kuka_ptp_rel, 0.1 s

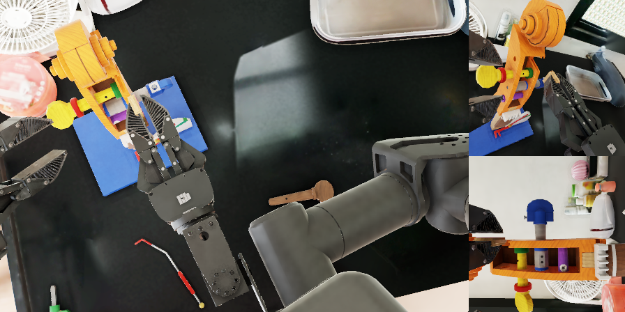R joints -27 -23 72 -133 147 -22 90, 411 30 261, 100 -2 -2, 2 100 3, 10. L joints -52 84 -53 -127 26 2 -41, 421 146 280, 32 -74 -59, -79 12 -59, 41. Camera 190 1 928, 16 -8 -98, -46 -89 0

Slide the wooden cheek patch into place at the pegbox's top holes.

R: PTP_REL {A1 -0.20, A2 0.40, A3 -0.06, A4 0.45, A5 0.06, A6 -0.32, A7 -0.05}
R: GRIP(0.0)
L: GRIP(42.3)
